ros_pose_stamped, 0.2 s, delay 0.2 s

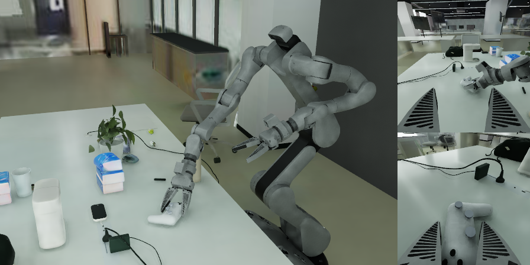R 633 229 34, 50 55 -67, 74 -67 0, 89. L 334 266 274, 92 0 -39, 0 -100 -1, 119. Camera 1026 1622 924, -32 -88 -34, -94 34 0
right_pose: {position: {x: 0.6330, y: 0.2289, z: 0.0341}, orientation: {x: -0.834, y: -0.372, z: -0.373, w: 0.164}}
right_gripper: {position: 0.0893}
left_pose: {position: {x: 0.3341, y: 0.2662, z: 0.2743}, orientation: {x: -0.834, y: 0.004, z: -0.552, w: 0.005}}
left_gripper: {position: 0.1188}

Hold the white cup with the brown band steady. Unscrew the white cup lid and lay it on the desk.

right_pose: {position: {x: 0.6300, y: 0.2308, z: 0.0340}, orientation: {x: -0.834, y: -0.374, z: -0.370, w: 0.168}}
right_gripper: {position: 0.0900}
